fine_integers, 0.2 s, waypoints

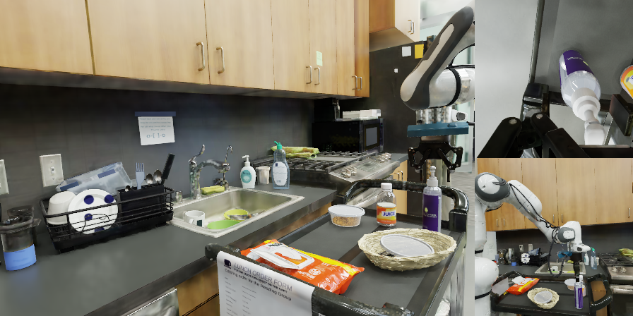R 447 -244 176, -2 -3 -100, 87 50 -3, 63. Camera -110 636 377, 92 -39 -12, -39 -92 -6
44729,-24413,17634,-15674,-27146,550,6287

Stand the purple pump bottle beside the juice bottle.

44508,-23928,16998,-15497,-27318,-25,6228
